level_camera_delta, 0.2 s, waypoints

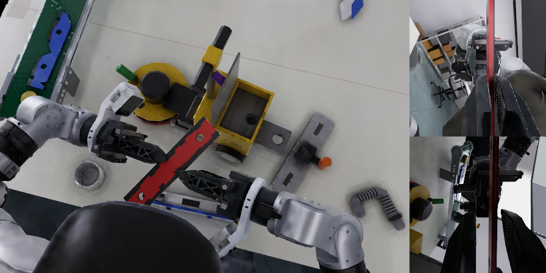R -24 541 100, -88 25 39, -33 -93 -17, 21. L -63 542 130, 89 -24 -38, -32 -93 -18, 5. Camera 761, 0 96 28, 100 0 0

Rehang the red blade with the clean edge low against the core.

R488500500501497500501 L500500500500500500495
